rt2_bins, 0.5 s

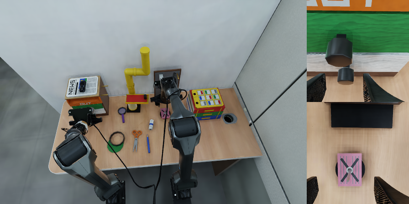R 401 -120 109, 17 0 -99, 4 -100 1, 69. L 377 302 71, 76 2 -65, 4 -100 2, 46. Camera -118 -34 916, 55 -2 -83, -7 -100 -2

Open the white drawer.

0 128 128 128 128 128 128 78 131 128 125 128 128 129 175
